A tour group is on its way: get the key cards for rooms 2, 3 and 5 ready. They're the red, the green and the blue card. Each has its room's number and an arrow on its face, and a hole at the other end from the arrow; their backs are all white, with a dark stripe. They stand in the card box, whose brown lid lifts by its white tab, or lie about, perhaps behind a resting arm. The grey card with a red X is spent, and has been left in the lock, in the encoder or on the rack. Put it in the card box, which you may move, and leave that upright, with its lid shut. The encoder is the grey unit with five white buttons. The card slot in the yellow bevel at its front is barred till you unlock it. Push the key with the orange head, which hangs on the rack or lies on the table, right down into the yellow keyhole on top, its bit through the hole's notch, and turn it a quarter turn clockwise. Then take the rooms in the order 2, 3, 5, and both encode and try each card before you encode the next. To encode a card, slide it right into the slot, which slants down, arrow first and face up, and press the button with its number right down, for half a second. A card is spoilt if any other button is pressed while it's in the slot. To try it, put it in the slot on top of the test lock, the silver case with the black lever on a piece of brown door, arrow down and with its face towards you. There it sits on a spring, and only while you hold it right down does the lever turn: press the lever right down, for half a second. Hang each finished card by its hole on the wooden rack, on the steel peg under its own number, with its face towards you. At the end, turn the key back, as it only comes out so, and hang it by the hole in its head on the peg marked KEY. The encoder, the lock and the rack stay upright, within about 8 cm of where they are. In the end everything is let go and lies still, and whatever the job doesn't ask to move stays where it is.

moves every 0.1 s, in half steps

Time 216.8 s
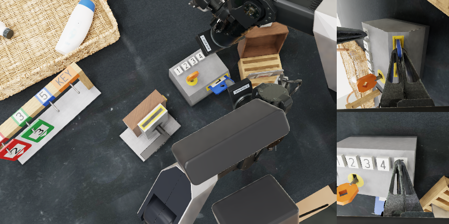C578 R519689329473596501585523548000 L531691310468557576533582453004

R503508499
R504508500
R503508502
R502496501
R503484499
R502468501
R500450500
R497460498 L506490494
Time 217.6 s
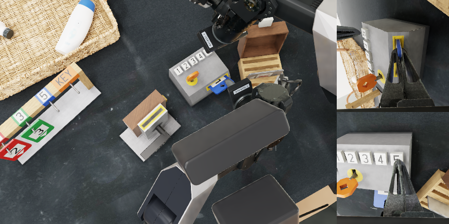C578 R521686330476597500586521547000 L531691310469557576533582453004

R493474501502500505500 L512480491501500498497
R496484495 L520472481
R496484495 L527468472
R496482495 L533464466503504499497
R495480497502500505500 L534460464
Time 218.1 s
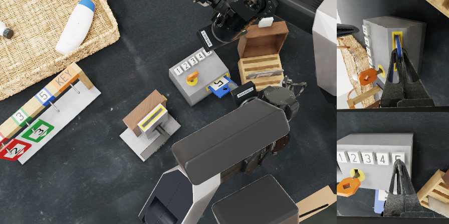C578 R520685330476597500586521547000 L533689307468557576533582453004

R497484498 L528468474
R498488499 L527468476
R500494500 L525470475
L528468474
L525472480
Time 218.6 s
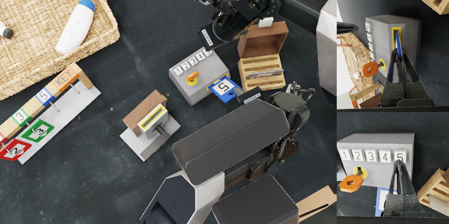C578 R520684330475597501585522548000 L535686303468557576532582452004

L522476480
L523476479502502497497
L524476474
L524476474500502500497
L523476476
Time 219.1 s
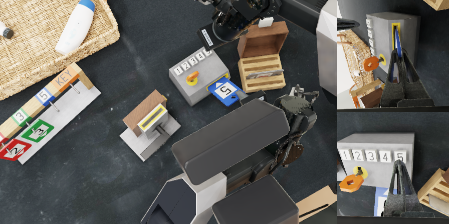C578 R520683330475597501585522548000 L536684301467557575533581452004

L521478482
L518482487
L518484489
L518484489
L518484489
L516482488
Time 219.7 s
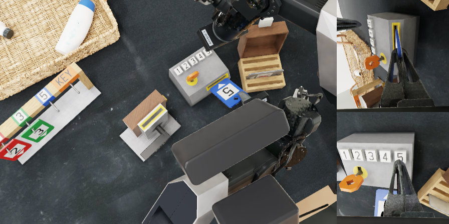C578 R520684330475597501585522548000 L538683299468557575533581452004

L511488492
L506494497
L504498497
L503498499
hold
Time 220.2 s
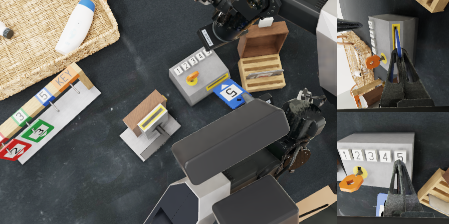C578 R520684330475597501585522548000 L539682299469557576533582452004

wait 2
L499498497502496492497
L499496493504494484497
L498494492505490475497
L494492494505488466497
L489488496504486463497
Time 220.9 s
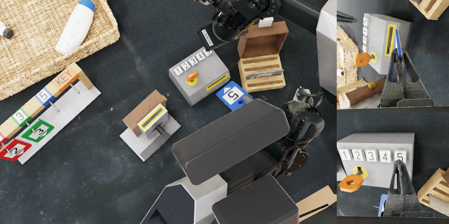C578 R520684330475597501585522548000 L540681297475560576554574460004

L483490497503486465497
L482490499502484467497
L479492500502482467497
L479494500502482467497
L478496499501482466497
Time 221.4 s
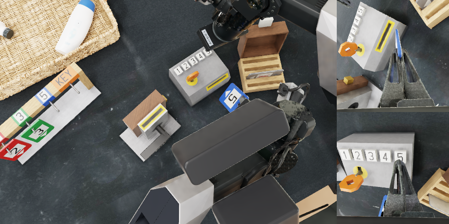C578 R520684330475597501585522548000 L538680296484565574580553471004

L474496497500482468497
L472496496499480469497
L472498496497478469497
L473498494497478469497
L472500493496478470497
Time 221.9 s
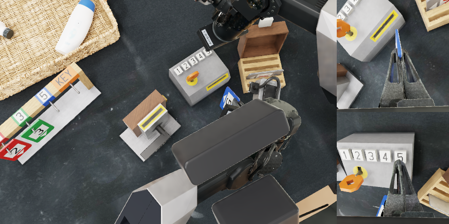C578 R520684330475597501585522548000 L533680295490570571596526488004

L473500492496478470497
L471500491495476472497
L470500488493476471497
L471502486493476471497
L469502485492474473497
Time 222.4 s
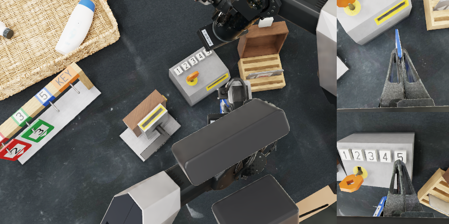C578 R520684330475597501585522548000 L528681291496575566600498509004

L470502483491474475497
L471502482491474475497
L471504479491474475497
L471504479490474476497
L470502476490472476497
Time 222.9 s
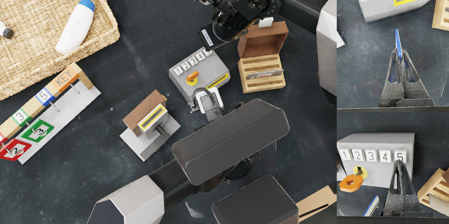C578 R520684330475597501585522548000 L523682286499581559591477533004

L472502477489472475497
L472502475488472477497
L472502475489470478497
R494494490501492503500 L473502474487472479497
R490488481502484505500 L473502474487472479497
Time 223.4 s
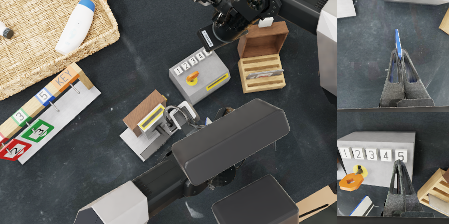C578 R520683329474597500583522550000 L518683280503587550573464558004

R487478465501472510500 L473498474487470479497
R489470455501466514500 L475498470487470479497
R490466448503466515500 L476498473487472479497
R493466448506466517500 L476498473487472479497
R495470444505466519524 L476498473486470481497
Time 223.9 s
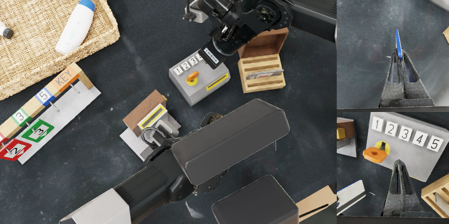C578 R517678317464593493562530573003 L514683273509591540546460579004

R495474442505466519524 L479498472486470481497
R494478442507468520516 L482498471486470481497
R492480441507468520500 L480498470485470482497
R495482440505468519500 L479496472485470482497
R495484440506468522500 L481496473486470481497
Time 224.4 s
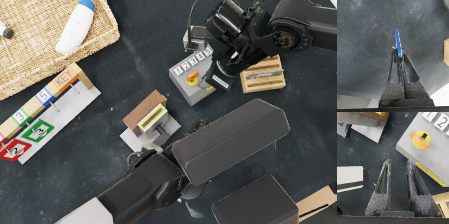C578 R514674303452586485532533589022 L511683266516594531515466593004

R496486441506468522500 L482494471486470481497
R500486438507468520500 L482494471485470482497
R500486438507468520500 L482494474485470482497
R501486436506468522500 L482496474485468482497
R503488437508470523500 L483496472485468482497
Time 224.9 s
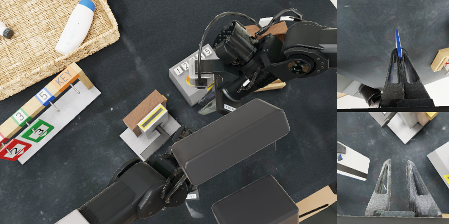C578 R513672288443578475499530595022 L509682259525594524484480597004

R503488437508470523500 L483494472485470482497
R502490435507468524500 L484492475485470482497
R500492434507470524500 L483492477483470481497
R501498432505472524500 L482494474483470481497
R499498436506472522500 L481494476485472485497
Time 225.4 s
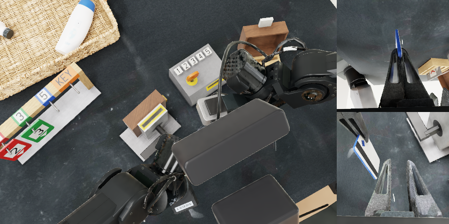C578 R513670272436567463468521593022 L506681252534592517457499590004

R501500457504482514500 L485496485491482491497
R499500465502486513500 L490496490494488494497
R496498466504486514500 L493498492494488494497
R498500467503486511500 L492498493494490494497
R498500471502488508500 L491500495496492495497
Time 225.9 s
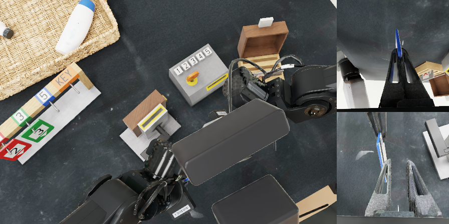C578 R513670263434561456455514588022 L504680250538591515448507585004

R498502478503492506500 L493500496497494496497
R498502483503492506500 L495500497
R500502484502492505500
R500502484502492505500
R499502481502492505500
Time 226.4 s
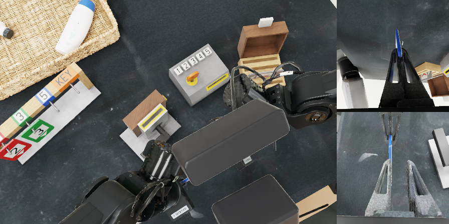C578 R513669259433558453448509585022 L504680250538591515447508584004

R498502483502492505500
R500502488
R500502496
hold
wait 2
R495512488498500499500
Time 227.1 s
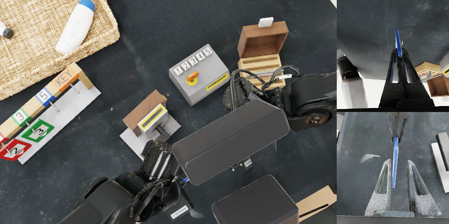C578 R512670257433557452446508584022 L504680250539591515447509584004

R494520483497498496500
R496526479498496495500
R495522484
R490512490498500499500
R487506495497502501500
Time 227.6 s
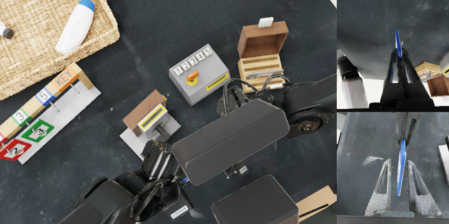C578 R511673254435557450445509583022 L504680250539591515447509584004

R484504496499504502500
R483504497501504503500
R486504497
R492504498
R495504497
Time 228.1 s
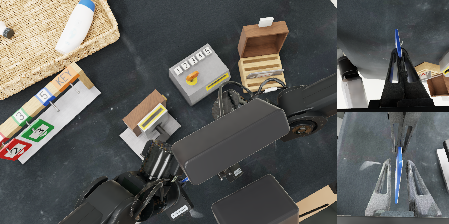C578 R508674253433556451446509584022 L504680250539591515446509584004

R496500500499502502477
R497500501499502502477
R500500500500500500490
hold
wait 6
L500500500500500500514
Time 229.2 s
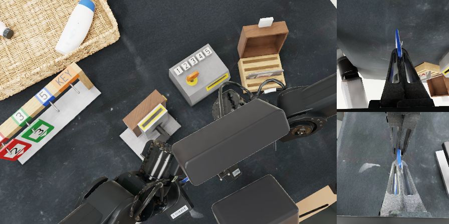C578 R508674253432555451446509584004 L504680250539591515446509584005

L500500500500500500509
L500500500500500500505
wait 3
L498492499
L495486497
L487470495
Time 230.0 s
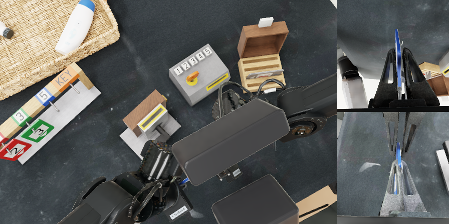C578 R508674253433555451446509584004 L503679249538591515446509584013

L482456495
L478464506507506504500
L476478514509510508500
L468490521516516509487
L460496526521520512487
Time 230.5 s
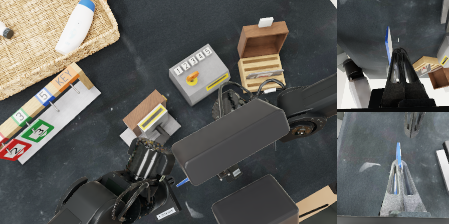C578 R508674253433555451446509584004 L497673251535592518455499590001

R494482510496500503496 L456502526524518511500
R487462520493500505496 L460506523526518507500
R477446533488500509496 L463510516522516505500
R473436540486500513496 L466510511519514506500
R476442539489500512496 L472510509517512507500
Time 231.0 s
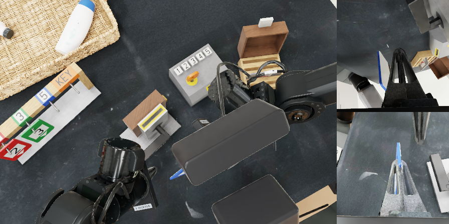C578 R504664258431547445444513582004 L488675256533589531472478593000

R471448543487500516496 L474510510518512505500
R466452548485498519496 L472510514519514506500
R469468542489500515496 L475508511516508504500
R468478544487498516496 L480508507514506503500
R466478552484494521496 L480508507513510505500
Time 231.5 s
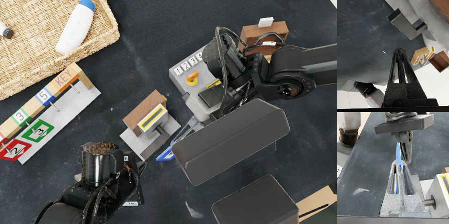C578 R497652268427527437439515578004 L482677259533585540483464592000

R473492544489498515496 L485506503509506505500
R476496544492498514496 L493502501
R480488544489494519496
R481492547493498517496
R483498539496498516496
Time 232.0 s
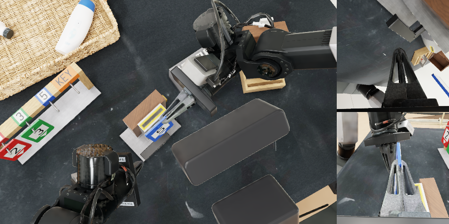C578 R493649278426510433434511574004 L481677260533585542485461591000

R487498532496496516496
R489502528497498514496
R490502522499498511496
R493502517498498508496
R493504517498498508496
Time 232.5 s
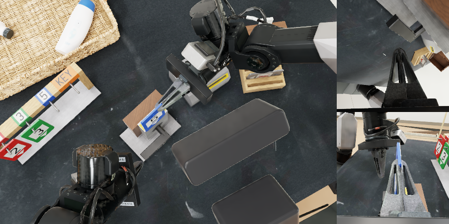C578 R491648284428500431431505572004 L481677260533585542485461591000

R494508515500498509496
R492510514500498509496
R493510512500498509496
R495508509
R497506505
